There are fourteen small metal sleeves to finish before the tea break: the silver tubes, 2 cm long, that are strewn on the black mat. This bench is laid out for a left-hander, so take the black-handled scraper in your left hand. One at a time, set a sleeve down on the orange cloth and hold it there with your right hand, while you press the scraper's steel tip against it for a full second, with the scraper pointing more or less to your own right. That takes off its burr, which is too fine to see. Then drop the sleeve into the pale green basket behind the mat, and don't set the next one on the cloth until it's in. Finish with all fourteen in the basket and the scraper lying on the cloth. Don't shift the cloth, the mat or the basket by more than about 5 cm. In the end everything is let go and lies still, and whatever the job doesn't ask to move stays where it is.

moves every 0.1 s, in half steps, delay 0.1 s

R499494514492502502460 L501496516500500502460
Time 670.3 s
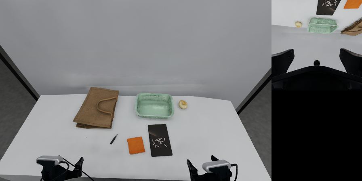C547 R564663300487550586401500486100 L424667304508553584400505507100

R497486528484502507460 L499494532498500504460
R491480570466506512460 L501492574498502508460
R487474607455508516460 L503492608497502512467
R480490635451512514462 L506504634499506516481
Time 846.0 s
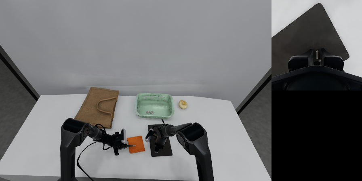C547 R534743344500600501450501413015 L479739344561579505493499600013

R504510498
R504510496
R504508498
R504508496
R502506498
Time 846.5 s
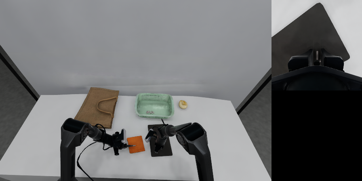C547 R534744344501600501450501413015 L479739344561579505493499600013

R500504498
hold
hold
hold
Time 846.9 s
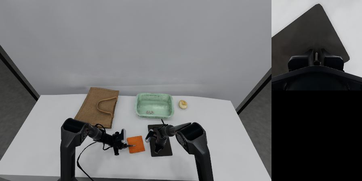C547 R535745343501600500450500413015 L479739344561579505493499600013

hold
R500500502500502500485
R500500502500502500485
hold
hold
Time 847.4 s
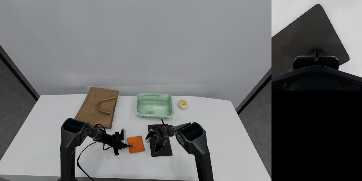C547 R535745343501600500450500413004 L479739344561579505493499600013

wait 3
R498486500
R498472500500504500497
R474462507500538500497
R451458512500570502497
R433466517500602502497
R429474515500620502497
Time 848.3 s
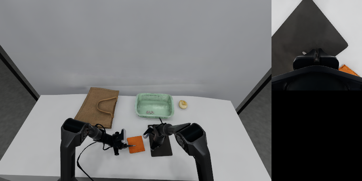C547 R529741345500600500430500428004 L479739344561579505493499600013

R433484513498630500497
R438496511496632500497
R440500509496632498497
R438500509496632498497
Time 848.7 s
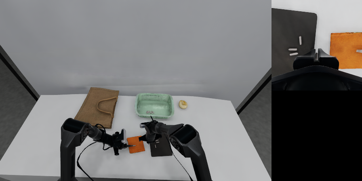C547 R516738349499600501400499494004 L479739344561579505493499600013

R430502507496626498497
R424506505496622500497
R438516497498580498497
R453524488498542496497
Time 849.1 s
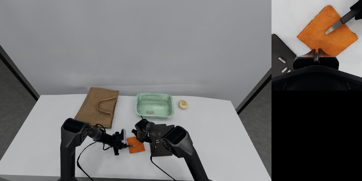C547 R503739351498600500420499561004 L479739344561579505493499600013

R479526489498512496497
R496526494
R504514498
R504506502
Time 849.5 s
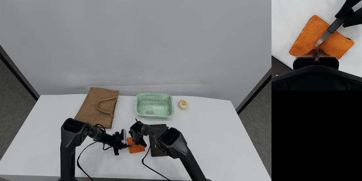C547 R498744349499600498428501569004 L479739344561579505493499600013

R502500504
R502498504
R502498504
R502498504
R502500502
hold
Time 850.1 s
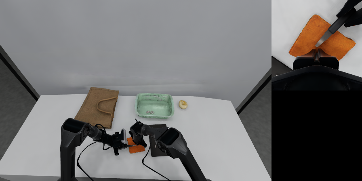C547 R498744349500600499428501569004 L479739344561579505493499600013

hold
hold
R502500500500500500514
R502500500500500500513
R502500498500500500509
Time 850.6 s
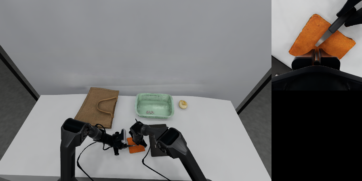C547 R499744349500600499428501569011 L479739344561579505493499600013

hold
hold
hold
hold
